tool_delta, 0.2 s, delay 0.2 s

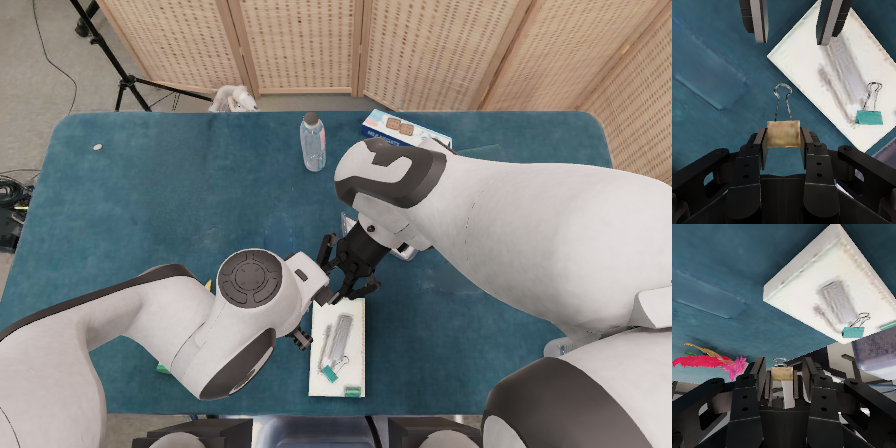R -16 747 167, -56 67 -49, 65 -1 -76, 34. L -92 760 105, 1 100 -1, 70 -1 -71, 28. Camera 873, 0 93 37, 100 0 0

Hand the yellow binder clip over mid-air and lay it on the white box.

R500500500500500500499 L499501495501501508472
